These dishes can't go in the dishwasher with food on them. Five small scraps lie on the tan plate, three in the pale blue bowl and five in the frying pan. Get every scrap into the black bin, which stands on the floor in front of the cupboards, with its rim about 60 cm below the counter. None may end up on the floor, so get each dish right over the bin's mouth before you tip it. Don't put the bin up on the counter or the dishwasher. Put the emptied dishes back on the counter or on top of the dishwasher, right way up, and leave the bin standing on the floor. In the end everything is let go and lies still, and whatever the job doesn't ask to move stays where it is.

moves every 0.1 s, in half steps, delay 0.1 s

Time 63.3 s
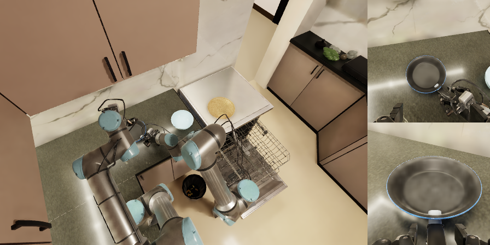C558 R434802403435566538550500586053 L426710373486588545595499531088

R527432487
R521454490
R513472495
R509484498
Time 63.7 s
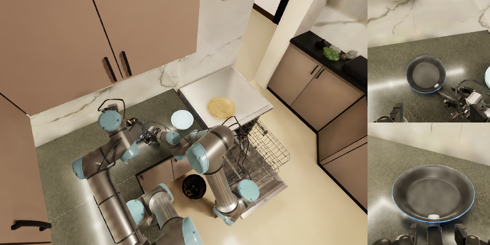C558 R437794401435566538550500586053 L426710373486588545595499531088

R504490499
R504494501
R502496500
hold
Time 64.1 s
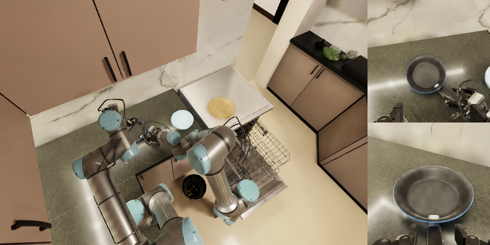C558 R437792401435566538550500586053 L426710373486588545595499531088

hold
hold
hold
hold
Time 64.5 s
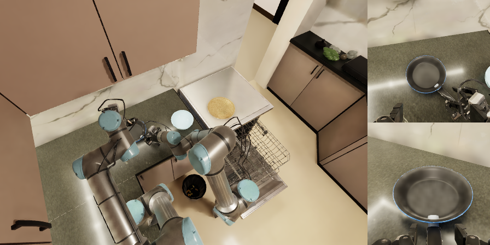C558 R438792401435566538550500586053 L426710373486588545595499531088

hold
hold
hold
hold
